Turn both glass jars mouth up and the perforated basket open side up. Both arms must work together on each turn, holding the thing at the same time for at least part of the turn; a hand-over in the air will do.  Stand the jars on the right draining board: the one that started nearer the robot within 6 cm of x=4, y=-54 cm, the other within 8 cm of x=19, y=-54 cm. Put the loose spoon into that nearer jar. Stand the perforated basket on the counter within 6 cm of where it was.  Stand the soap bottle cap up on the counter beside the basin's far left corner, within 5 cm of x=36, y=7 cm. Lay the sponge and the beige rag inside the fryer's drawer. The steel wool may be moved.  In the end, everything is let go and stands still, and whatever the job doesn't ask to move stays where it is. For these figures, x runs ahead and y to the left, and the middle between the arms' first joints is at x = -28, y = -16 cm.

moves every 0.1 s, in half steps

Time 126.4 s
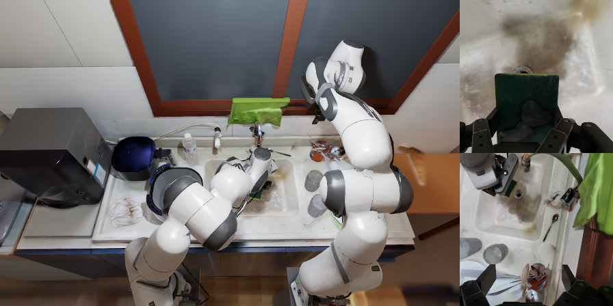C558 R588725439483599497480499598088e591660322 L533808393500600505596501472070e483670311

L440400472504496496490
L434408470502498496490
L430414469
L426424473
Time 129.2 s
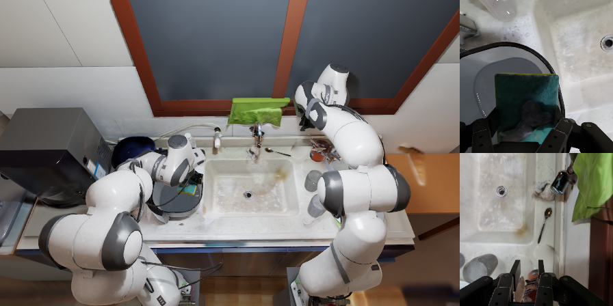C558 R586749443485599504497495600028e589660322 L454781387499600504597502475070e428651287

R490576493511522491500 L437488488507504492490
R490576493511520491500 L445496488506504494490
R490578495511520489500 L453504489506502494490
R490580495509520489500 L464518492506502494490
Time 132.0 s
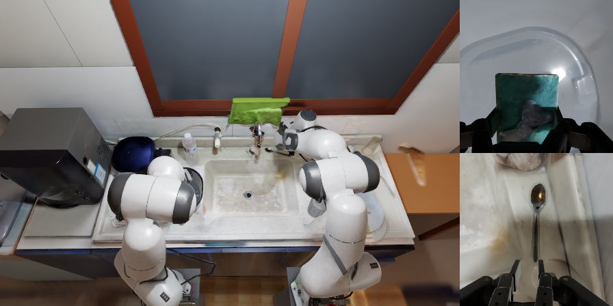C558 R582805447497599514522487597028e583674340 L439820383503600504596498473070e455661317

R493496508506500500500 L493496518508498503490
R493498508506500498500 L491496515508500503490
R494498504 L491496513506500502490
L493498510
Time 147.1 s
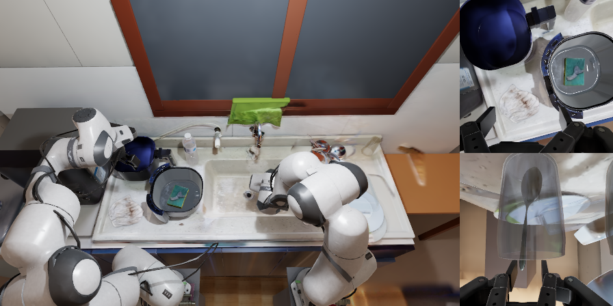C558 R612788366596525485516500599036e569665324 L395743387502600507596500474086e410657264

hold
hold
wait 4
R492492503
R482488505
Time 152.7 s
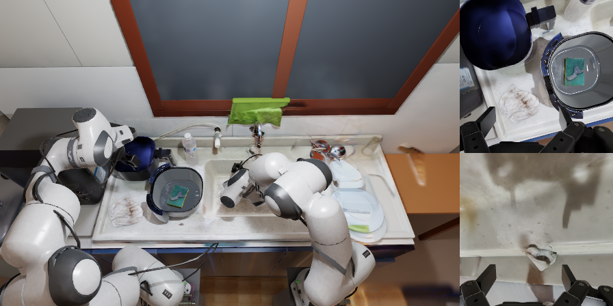C558 R530814431532549581407502536088e554680334 L395743387502600507596500474086e410657264

R469518520504490500500
R475514518504492500500
R479512517504494502500
R481510515504494502500
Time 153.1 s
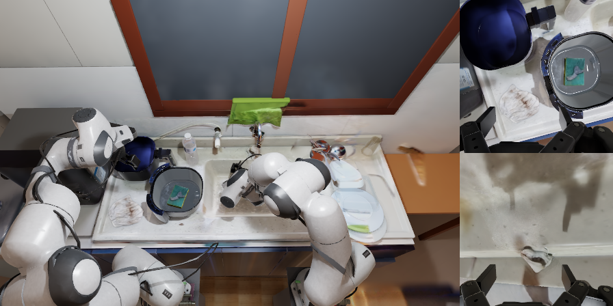C558 R529815432531548582406502534088e554681335 L395743387502600507596500474086e410657264

R483510513504494502500
R485510511504494502500
R487510511504496502500
R489508509
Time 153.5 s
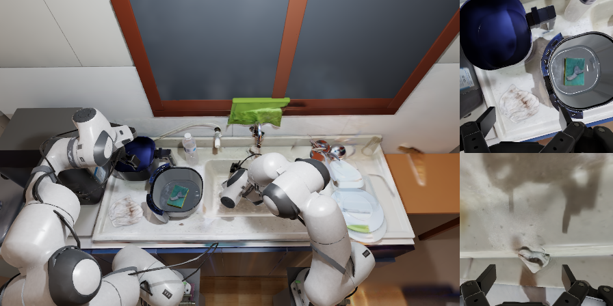C558 R528815432529548583406501533088e553682335 L395743387502600507596500474086e410657264

R491506507
R494504504
hold
hold
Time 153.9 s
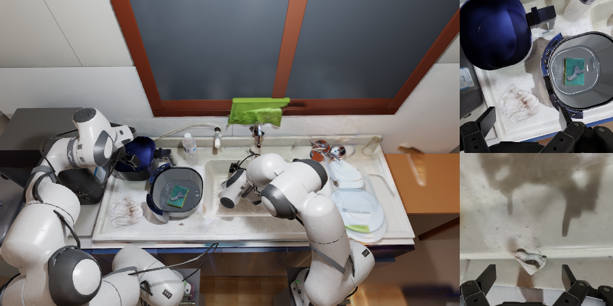C558 R526816433528547583405501532088e552683335 L395743387502600507596500474086e410657264

hold
R502496500
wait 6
R507500509
R515504519
R521508540
R528514556
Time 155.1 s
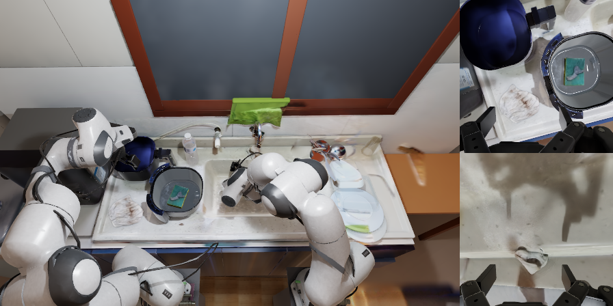C558 R528816436528547584405500532088e553684336 L395743387502600507596500474086e410657264

R530520568
R527526574
R521528572
R516528565
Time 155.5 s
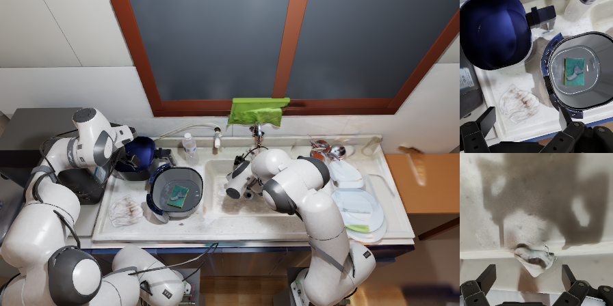C558 R533817446529547584406499533088e555687340 L395743387502600507596500474086e410657264

R509526551
R505524542
R504520536
R502518532
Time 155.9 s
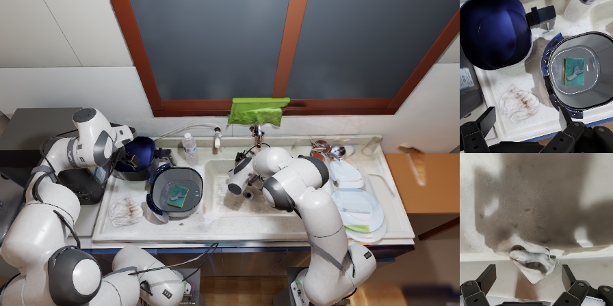C558 R535818451529547584406499533088e555690343 L395743387502600507596500474086e410657264

R504516530
R504516526
R505516522
R505516522
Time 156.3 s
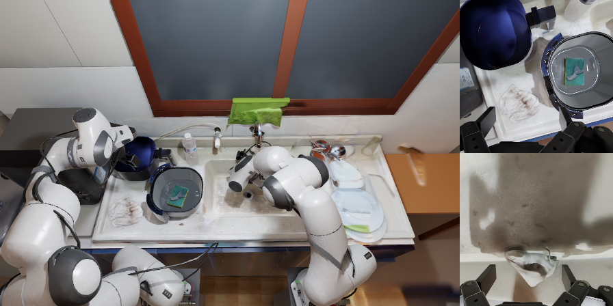C558 R535819454529547584406499533088e556691344 L395743387502600507596500474086e410657264

R505516522
R503514520
R501514514
R499512510
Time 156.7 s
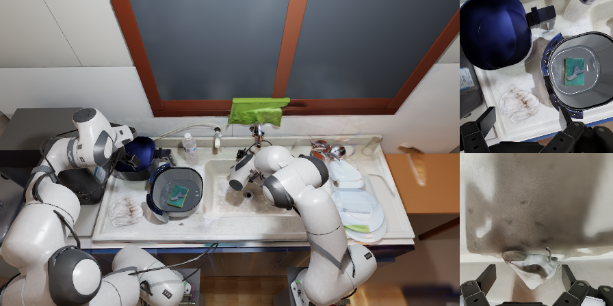C558 R536819456529547584406499533088e556692345 L395743387502600507596500474086e410657264

R497512508
R498512506
R500512506
R500510504
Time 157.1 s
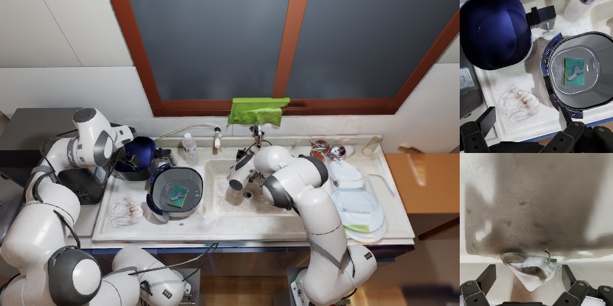C558 R536820457529547584405500532088e556693345 L395743387502600507596500474086e410657264

R500508504498498498460
R500504502500500498460
R498502502500500500460
R498500500500500500460
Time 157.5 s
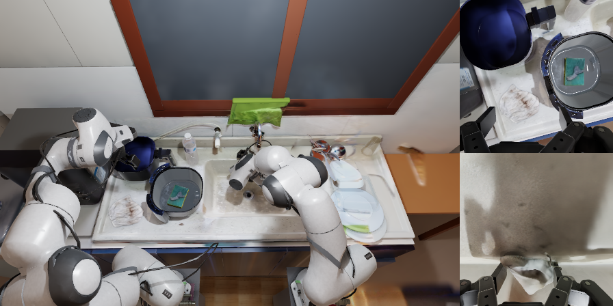C558 R536820457528547584405501532065e556694346 L395743387502600507596500474086e410657264

R500502498500500500460
R502502496500500500460
R502502496500500500460
R502502496
R502502496
R502502496
R502502496
R502502496
R502502496
R502502496
R502502496
R502502496
R502502496
R501496492
R499490486
R494480474
R489470459
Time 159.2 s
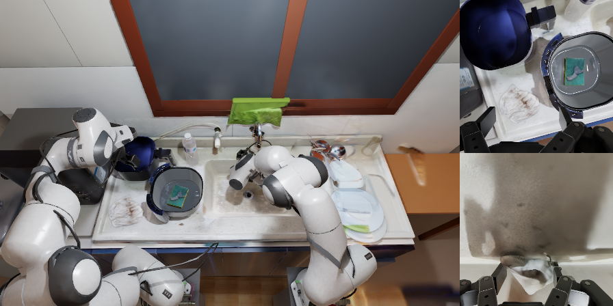C558 R535820457528547584405501531064e556694346 L395743387502600507596500474086e410657264

R484462441
R483456427
R485448419
R488442415504506498490
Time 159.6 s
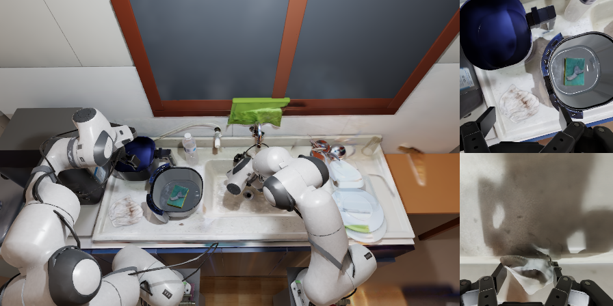C558 R531819449526549583404501529064e556690343 L395743387502600507596500474086e410657264

R490440413504506498490
R492440411506506500490
R494438413504504500490
R494436413
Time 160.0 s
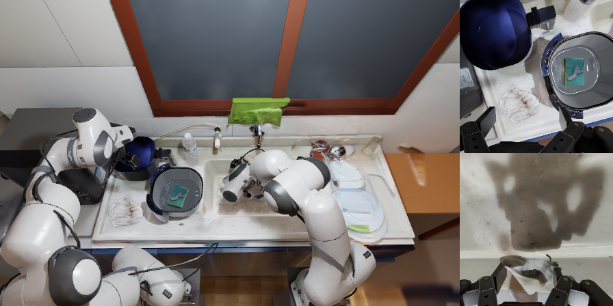C558 R526815438525550583404502528064e555683337 L395743387502600507596500474086e410657264

R493430417498500500490
R489424419496496498490
R487414421490488497490
R483410421482480497490
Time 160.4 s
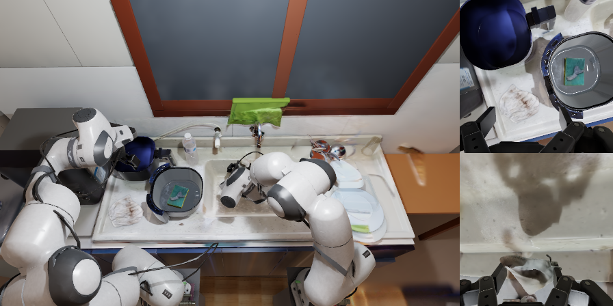C558 R522810430522551583403503524064e556677332 L395743387502600507596500474086e410657264

R479404420476474496490
R477396422470468494490
R477396424468466494490
R475396426468466496490
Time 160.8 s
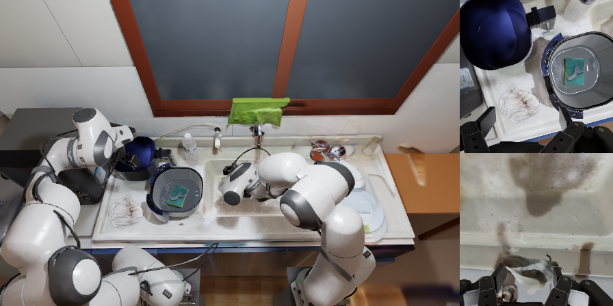C558 R514797420508564577400508504064e564666322 L395743387502600507596500474086e410657264

R473406428470468496490
R469416430472468496490
R462430431474470496490
R458442435476472496490
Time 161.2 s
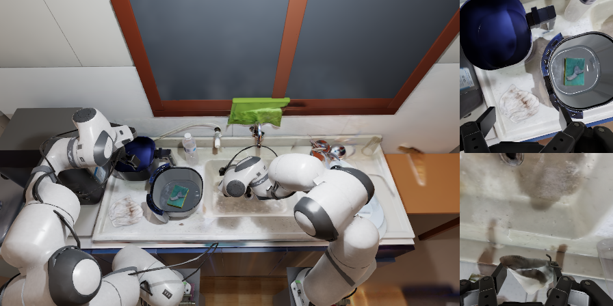C558 R508787413498573568401510487064e570660315 L395743387502600507596500474086e410657264

R454454441478476497490
R452462445480480497490
R449468449480482499490
R447470450482482499490
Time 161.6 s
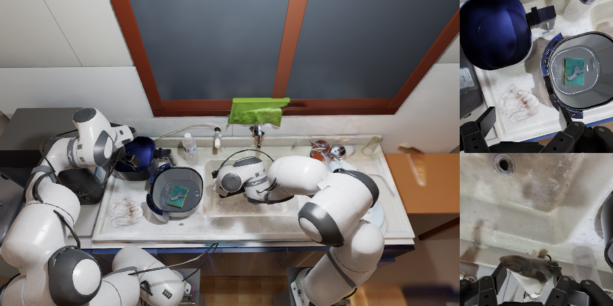C558 R499782406492580559404510474064e571658311 L395743387502600507596500474086e410657264

R447472452482482499490
R447472456482482499490
R445470458484482501490
R442470462484482501490
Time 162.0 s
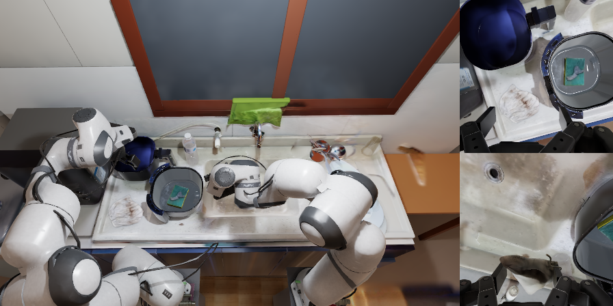C558 R488779398487586549408508462064e571657309 L395743387502600507596500474086e410657264

R440470464484482501490
R440472466484482499490
R440476470486484497490
R440484472486486495490
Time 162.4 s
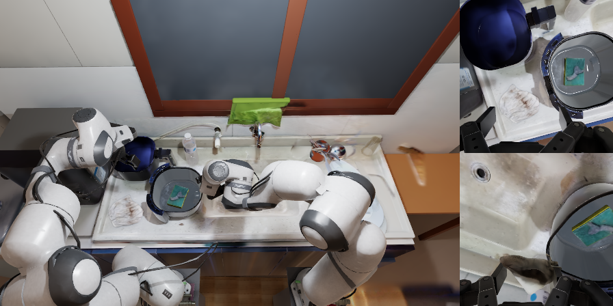C558 R478775393482589542413504452064e570657309 L395743387502600507596500474086e410657264

R437492476486490495490
R433502480486492497490
R429508485488492497490
R427514489488494497490
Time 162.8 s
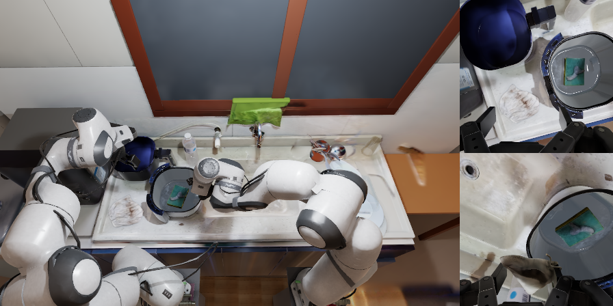C558 R468774390480591537416503446064e567659311 L395743387502600507596500474086e410657264

R424518491490496497490
R420520491490496497490
R418520491490496495490
R416520490490496495490
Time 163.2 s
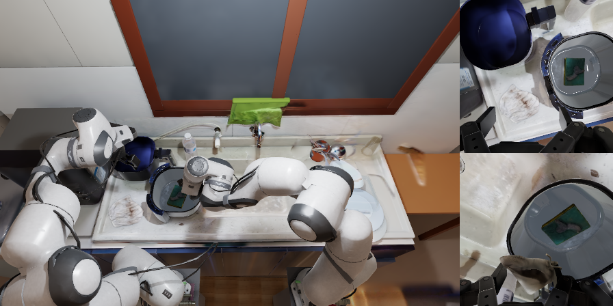C558 R458776389479592533418502443064e562663316 L395743387502600507596500474086e410657264

R416520490490496495490
R418522491490498495490
R427530489490498495490
R433538490492498497490
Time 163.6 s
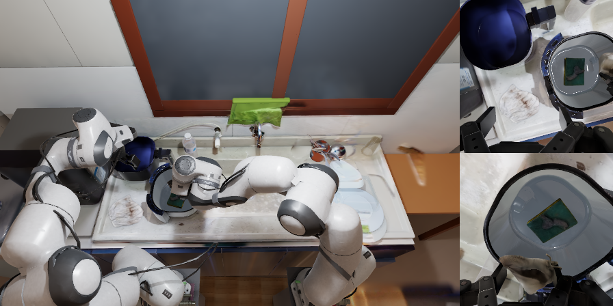C558 R447778388478593531419501441064e557668321 L395743387502600507596500474086e410657264

R443548490492498497490
R450556493494500496490
R462564495496500496490
R470570500
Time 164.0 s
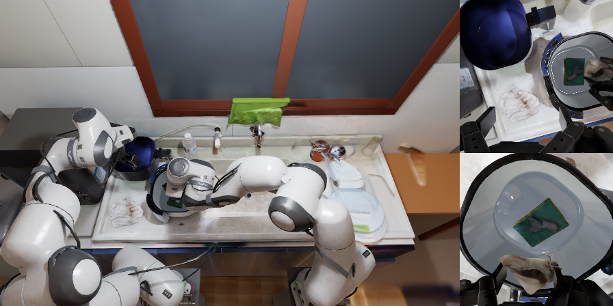C558 R441785387478594527420498440064e552674325 L395743387502600507596500474086e410657264

R476574500
R476576502
R478554501
R478550501
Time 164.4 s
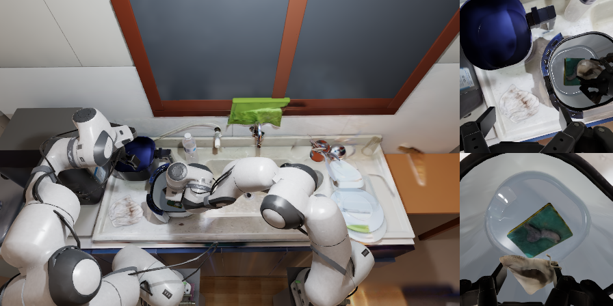C558 R439795387480594526421500439064e548680328 L395743387502600507596500474086e410657264

R482542501
R484540501
R486530499
R488528499
